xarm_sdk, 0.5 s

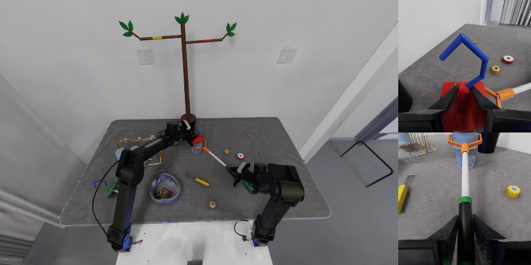R 338 -234 47, 62 66 -42, 73 -69 -2, 20. L 531 -34 155, 43 -82 -39, -89 -45 -5, 16. Camera -125 -22 880, 68 -3 -73, -4 -100 1
right.set_servo_cartesian([337.9, -233.8, 46.5, -177.9, -64.9, 44.6])
right.set_gripper_position(180)
left.set_servo_cartesian([530.8, -34.0, 155.1, -173.3, -66.8, -69.7])
left.set_gripper_position(144)

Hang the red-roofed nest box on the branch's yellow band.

right.set_servo_cartesian([337.8, -234.0, 46.5, -178.2, -64.9, 44.9])
right.set_gripper_position(0)
left.set_servo_cartesian([530.8, -32.2, 145.6, -174.3, -66.0, -68.3])
left.set_gripper_position(0)
